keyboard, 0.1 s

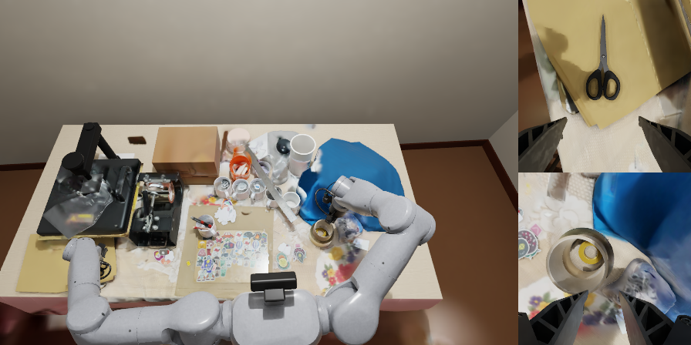R 302 1236 511, 0 100 -1, 66 0 75, 30. L -672 1276 325, -25 97 6, 26 0 97, 72. Camera 1391, -1 86 52, 100 1 0

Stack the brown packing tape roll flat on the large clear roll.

R> d1 r4 s2
